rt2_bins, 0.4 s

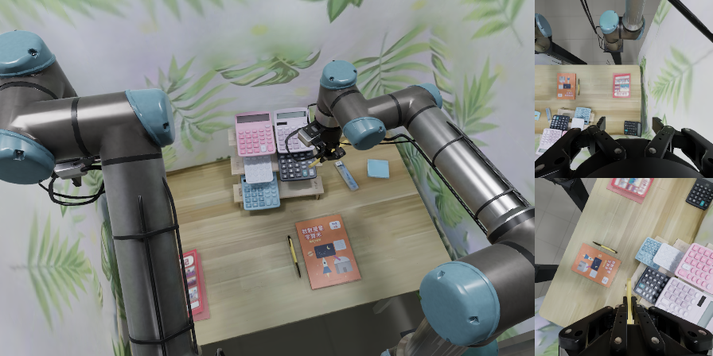R 539 -110 281, 0 0 -100, 92 38 0, 10. L 445 399 537, 0 0 -100, 2 100 0, 87. Camera -23 191 1201, 50 -13 -86, -25 -97 0

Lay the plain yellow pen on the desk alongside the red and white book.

0 130 232 99 128 128 177 255 128 128 128 128 128 128 0
